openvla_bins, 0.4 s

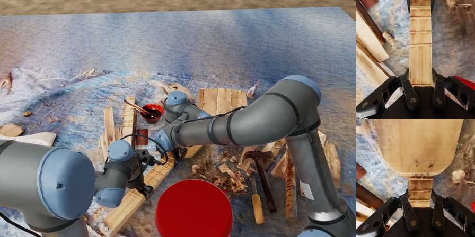R -39 184 1338, -11 85 51, 85 35 -39, 61. L -143 282 1203, 11 60 79, 85 35 -39, 62. Camera 1049, 0 -75 -66

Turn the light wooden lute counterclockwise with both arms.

128 130 129 129 128 128 61 128 130 130 127 128 128 63
